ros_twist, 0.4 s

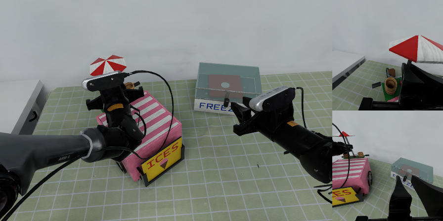R 392 -165 192, 85 45 -26, 47 -88 0, 33. L 469 173 212, 95 27 -14, 28 -96 1, 8. Camera 17 9 606, 66 3 -75, 0 -100 -5

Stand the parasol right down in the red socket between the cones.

right_twist: {linear: {x: 0.000, y: 0.000, z: 0.000}, angular: {x: 0.00, y: 0.00, z: 0.00}}
right_gripper: {position: 0.034}
left_twist: {linear: {x: 0.000, y: 0.000, z: 0.000}, angular: {x: 0.00, y: 0.00, z: 0.00}}
left_gripper: {position: 0.001}
